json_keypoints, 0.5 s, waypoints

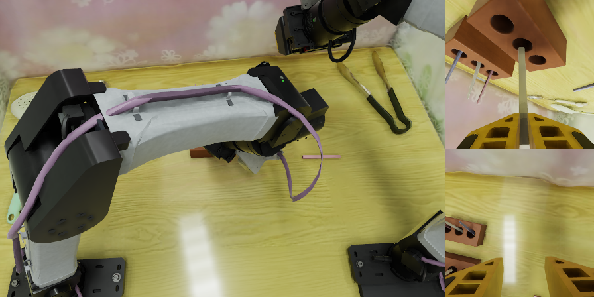R 355 -113 224, 49 14 -86, 22 -98 -4, 33. L 247 41 115, 51 40 -76, -78 60 -20, 6. Camera -44 45 634, 43 -4 -90, -5 -100 2
{"right": {"points": [296.1, -130.4, 327.2, 349.1, -87.3, 225.1, 360.6, -138.8, 223.0]}, "left": {"points": [186.3, -6.9, 206.9, 237.1, 48.7, 112.6, 257.1, 33.3, 117.9]}}

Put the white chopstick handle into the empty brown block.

{"right": {"points": [296.0, -130.1, 327.2, 348.9, -86.7, 225.1, 360.6, -138.9, 222.9]}, "left": {"points": [190.3, -14.6, 187.2, 241.8, 42.7, 94.7, 257.4, 30.7, 98.0]}}
